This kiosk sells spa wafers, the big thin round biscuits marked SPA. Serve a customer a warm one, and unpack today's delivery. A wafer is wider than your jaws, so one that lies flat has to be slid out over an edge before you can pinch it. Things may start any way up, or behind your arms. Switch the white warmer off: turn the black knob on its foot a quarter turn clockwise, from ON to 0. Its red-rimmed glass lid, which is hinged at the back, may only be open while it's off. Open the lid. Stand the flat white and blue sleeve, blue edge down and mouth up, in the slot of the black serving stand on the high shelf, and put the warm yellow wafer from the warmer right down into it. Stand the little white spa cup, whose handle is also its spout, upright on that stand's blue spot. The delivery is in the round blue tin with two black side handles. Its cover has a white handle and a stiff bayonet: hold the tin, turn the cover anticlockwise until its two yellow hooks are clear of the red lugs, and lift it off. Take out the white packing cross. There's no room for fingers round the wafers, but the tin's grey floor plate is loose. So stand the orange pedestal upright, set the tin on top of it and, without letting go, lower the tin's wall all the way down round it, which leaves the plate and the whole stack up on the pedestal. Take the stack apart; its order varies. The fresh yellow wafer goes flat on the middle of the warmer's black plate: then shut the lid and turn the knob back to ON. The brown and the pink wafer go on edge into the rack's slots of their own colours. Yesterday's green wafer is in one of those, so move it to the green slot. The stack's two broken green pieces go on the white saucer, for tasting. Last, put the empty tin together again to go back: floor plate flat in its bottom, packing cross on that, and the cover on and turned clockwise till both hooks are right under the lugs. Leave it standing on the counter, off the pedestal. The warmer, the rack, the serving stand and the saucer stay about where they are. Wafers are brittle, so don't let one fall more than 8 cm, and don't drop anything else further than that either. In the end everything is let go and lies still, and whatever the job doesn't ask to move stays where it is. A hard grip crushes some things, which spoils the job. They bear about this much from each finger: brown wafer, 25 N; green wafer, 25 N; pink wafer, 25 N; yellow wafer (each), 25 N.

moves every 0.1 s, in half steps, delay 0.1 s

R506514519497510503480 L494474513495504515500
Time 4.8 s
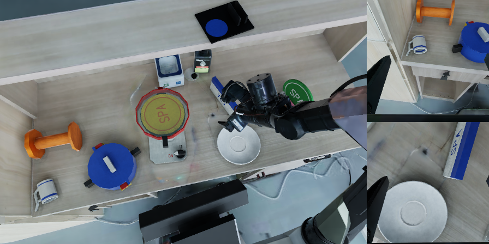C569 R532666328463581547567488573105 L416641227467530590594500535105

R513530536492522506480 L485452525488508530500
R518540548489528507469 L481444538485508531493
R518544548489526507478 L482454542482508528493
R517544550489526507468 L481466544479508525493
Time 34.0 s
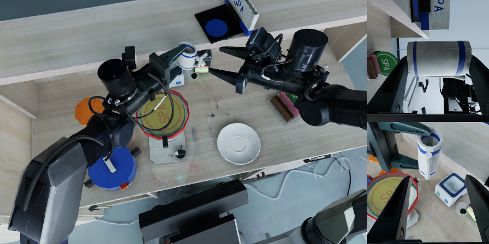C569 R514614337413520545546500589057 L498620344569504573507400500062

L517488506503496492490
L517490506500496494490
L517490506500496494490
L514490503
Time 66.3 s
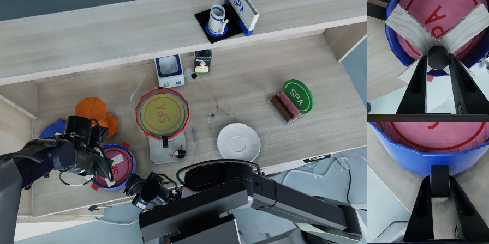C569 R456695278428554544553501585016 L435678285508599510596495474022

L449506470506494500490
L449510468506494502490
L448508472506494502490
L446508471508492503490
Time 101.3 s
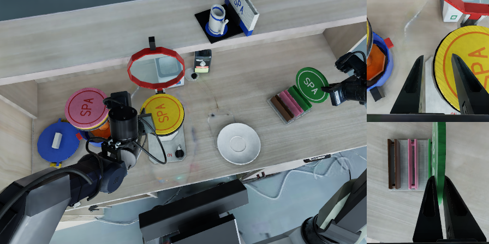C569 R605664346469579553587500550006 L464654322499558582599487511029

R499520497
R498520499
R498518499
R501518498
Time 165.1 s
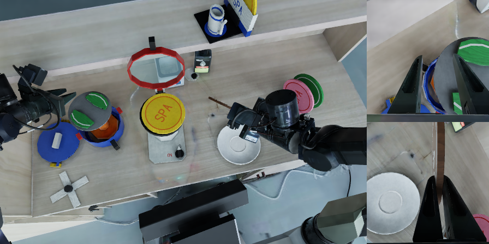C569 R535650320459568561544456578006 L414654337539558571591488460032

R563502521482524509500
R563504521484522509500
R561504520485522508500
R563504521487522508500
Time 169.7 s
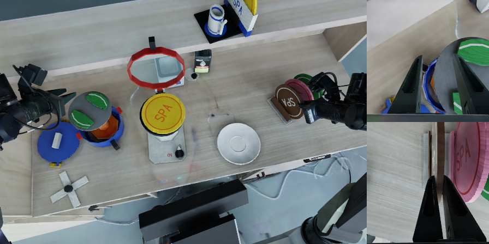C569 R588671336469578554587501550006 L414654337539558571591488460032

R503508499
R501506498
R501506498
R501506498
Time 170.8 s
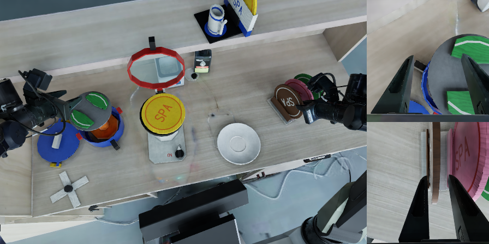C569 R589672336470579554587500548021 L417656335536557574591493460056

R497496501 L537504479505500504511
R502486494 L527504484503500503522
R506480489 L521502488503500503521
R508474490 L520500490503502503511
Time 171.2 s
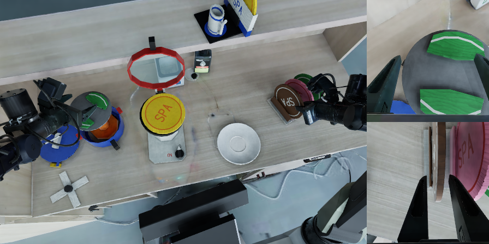C569 R589672334469580552587502548022 L424657331534556576592498460086

R509476492 L515500492
R508480494 L513500494
R508480496 L513498494503500503500
R505480497 L513498494
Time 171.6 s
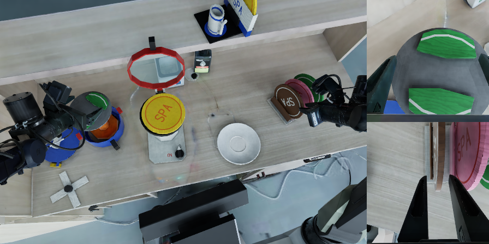C569 R590669332469580552587502548022 L426658329534555576592499460091

R505480497 L513498494
R504484499 L510500495
R504488501 L505498497
R503492503 L503496499
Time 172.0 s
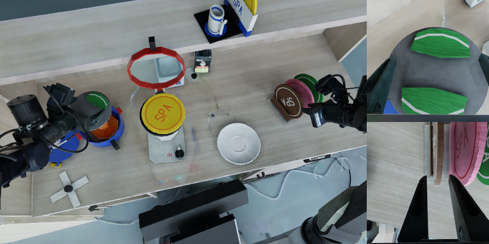C569 R591667331469580552588502548022 L428658329533555576592501460091

R503494503 L502496501
R501494504 L502496501
R501494504
R501496503
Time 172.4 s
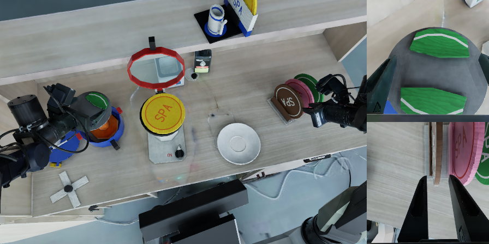C569 R591666331470579553587501548022 L428658328533555577592501460091

hold
hold
hold
L509510516
L517518531502498501500
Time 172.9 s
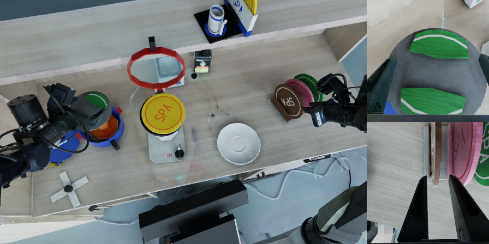C569 R591666331470579553587501548022 L428658329533555577592501460091

L520526530
L514528522
L504516512498500499477
L500506506500500500477
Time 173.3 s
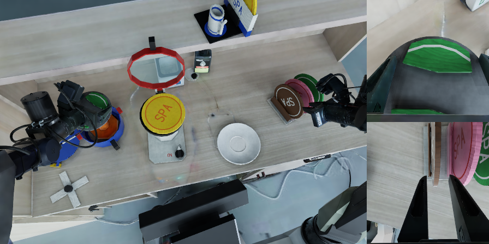C569 R591666331470579553587501548022 L431661333533554577592502460087

L500504500500500500487
L500504500498500499495
L500504500498500499495
L500504500500500500495
L500504500500500500505
hold
L509480499
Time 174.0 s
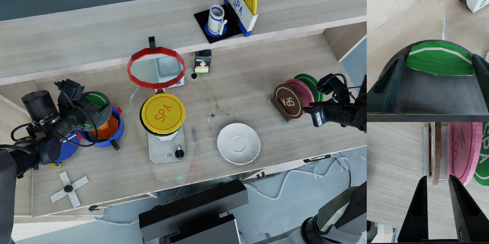C569 R591666331470579553587501548022 L431661334532554578592502460074

L520454496
L542456493
L556462496508502501500
L564480492506502500500
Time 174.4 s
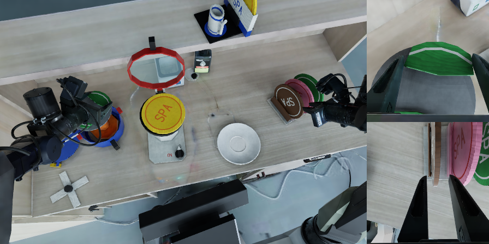C569 R591666331470579553587501548022 L436656333532554578592502461074

L563492487504502499500
L563488489
L563484489506502500500
L565480490506502500500
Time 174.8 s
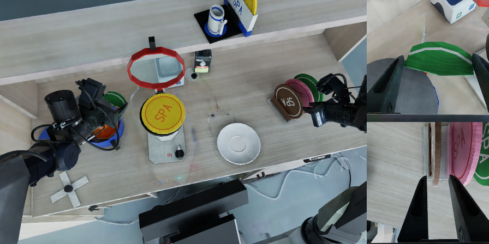C569 R591666331470579553587501548022 L448655332532553579592503460074

L565482490
L563484489504502499500
L562482491506502500500
L563484489506502500500
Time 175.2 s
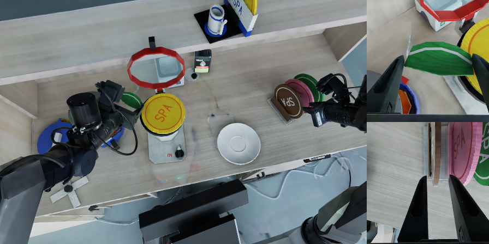C569 R591666331470579553587501548022 L460653330532551580592505460074

L565484490506502500500
L563488489
L565490490504502499500
L565492490504502501500
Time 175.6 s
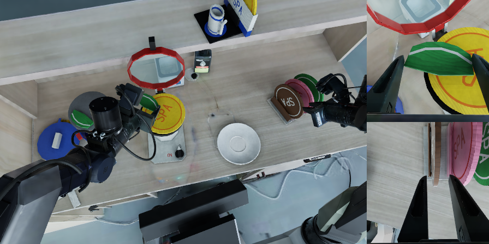C569 R591666331470579553587501548022 L472651328532549581591507460074

L565492490504502501500
L565494490503502503500
L563498489503502503500
L565502490503504505500
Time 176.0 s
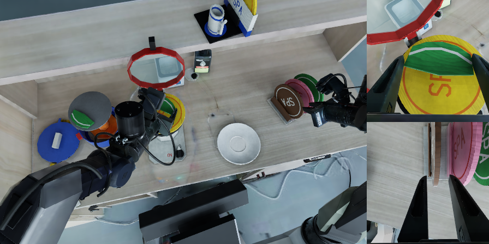C569 R591666331470579553587501548022 L484651326531549582591510459074

L563506489502504507500
L561510489501502509500
L561514487501502511500
L561518487499504510500
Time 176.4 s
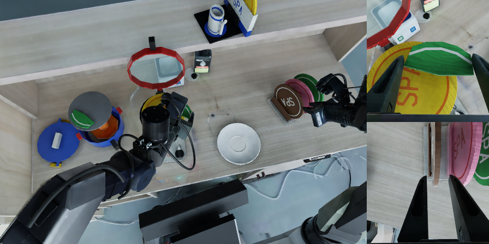C569 R591666331470579553587501548022 L495653324529550582590515459074

L561518489499504510500
L556520489499504510500
L559522488499504510500
L556526489499504508500
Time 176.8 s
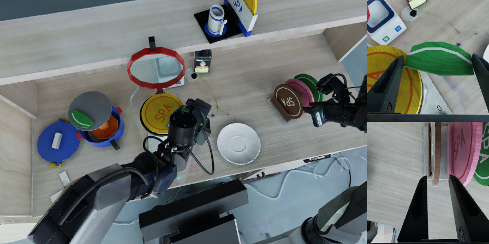C569 R591666331470579553587501548022 L507658321526554580588521457074

L556526489498504506500
L554528491
L553528493
L553532493499500497500
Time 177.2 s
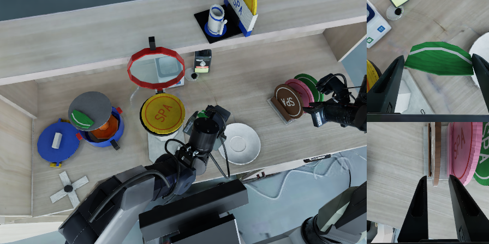C569 R591666331470579553587501548022 L517663320526555579586523456074

L551536494497500497500
L550536496496502494500
L548536495497500491500
L547536497497500489500
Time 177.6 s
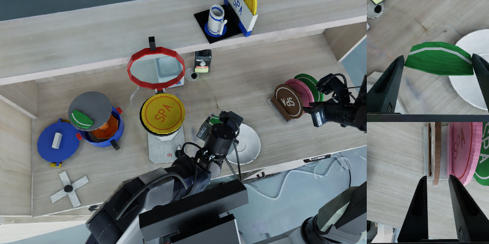C569 R591666331470579553587501548022 L526671318527557578587520455074

L548538495497502489500
L547538497498500487500
L547538497498500487500
L544534496497500489500
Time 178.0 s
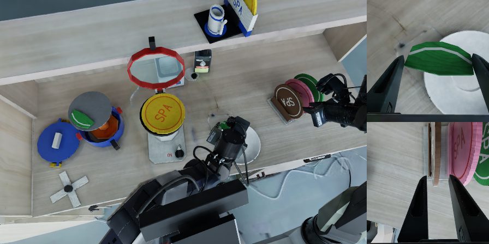C569 R591666331470579553587501548022 L536680317532556576588511454074

L537528498497500491500
L530520499499500491500
L518508502500500494500
L516506501499500496500
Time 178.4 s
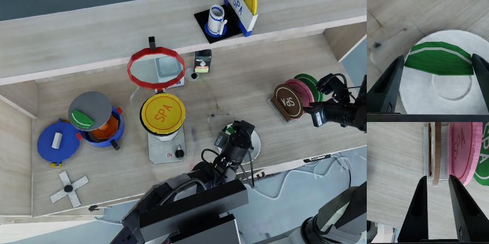C569 R591666331470579553587501548022 L542686317535556575589506454074

L516504501500500494500
L517504499500500494500
L514508496
L513506498499502496500
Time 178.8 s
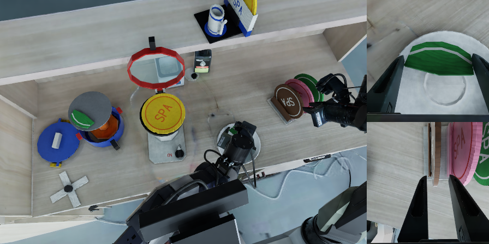C569 R591666331470579553587501548022 L544688317536555575589504455074

L515504501
L512504502499500496500
L508502501
L506498500
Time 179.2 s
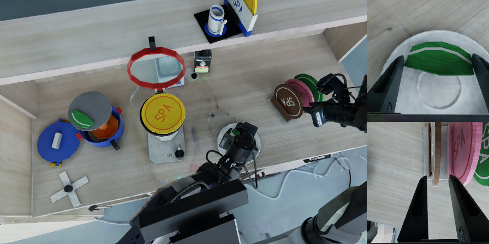C569 R591666331470579553587501548022 L546690317538555574589502454074

L504494501
L504494501
L502494501
L502496501
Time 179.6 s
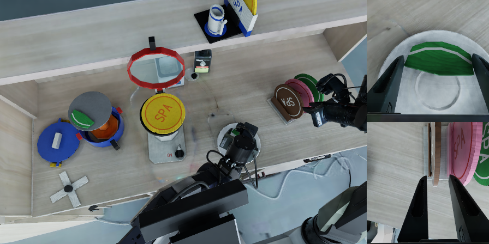C569 R591666331470579553587501548022 L547690317538555574589501454074

L502496501
hold
L501506498
L499516496
L497522495
L496530494
L495522496500500500514
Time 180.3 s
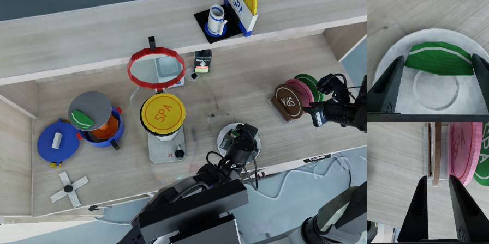C569 R591666331470579553587501548022 L547691316538554575589501454074

L496510501500500500511
L497504501500500500506
L497500503
L497500503
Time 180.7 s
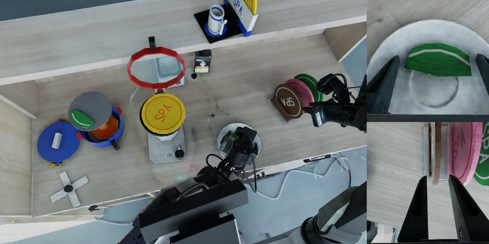C569 R591666331470579553587501548022 L547694315539555574588500453084

L497500503
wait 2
L489474484
L478446465
L448418474504502501500
L429406485506508500500
L411410495506510500500
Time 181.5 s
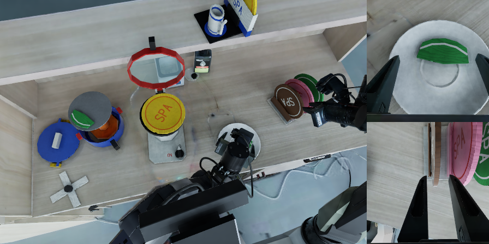C569 R591666331470579553587501548022 L541683311540553574588501452084

L398418504504506501500
L398420502506506502500
L405416500506508502500
L406416498506508502500
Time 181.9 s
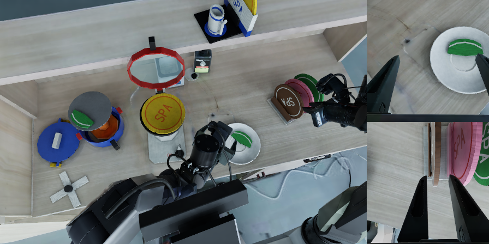C569 R591666331470579553587501548022 L523666310545550574584503446084

L403414501506508500500
L411430500504504501505
L420448499503498505505
L433482492499486508505
